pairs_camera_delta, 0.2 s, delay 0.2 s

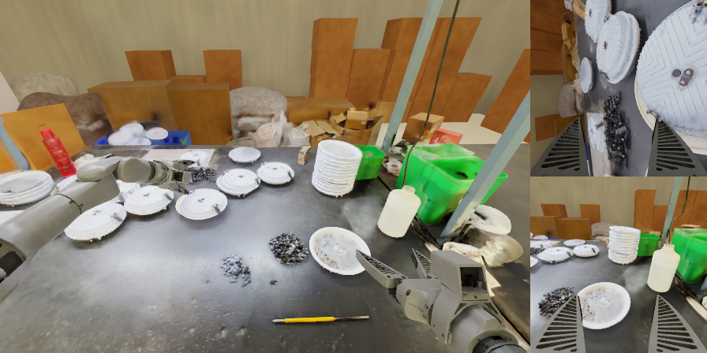R 286 185 505, -1 -16 99, 100 -1 0, 119. L -313 4 892, 20 8 98, -14 99 -5, 119. Base. Camera 586, -1 -84 -54

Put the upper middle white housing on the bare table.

R: position x=+0 y=+0 z=+0 | L: position x=+12 y=-26 z=-41 rotation rx=+3.3 ry=-2.0 rz=-2.1 grip=-18 | base forward=+0 left=+0 turn_left=+0.0
